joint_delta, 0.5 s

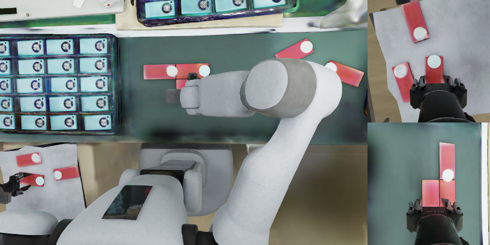R joints -142 -75 57 112 81 -24 10, 364 -95 160, 17 13 -98, 98 0 18, 62. L joints 89 -6 50 -60 6 -26 -13, -65 698 12, -1 -7 -100, -99 12 0, 55. Camera 310 -189 1215, -8 12 -99, -1 -99 -12

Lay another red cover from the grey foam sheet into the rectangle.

R500499500495498501494499 L513563509429484510486459
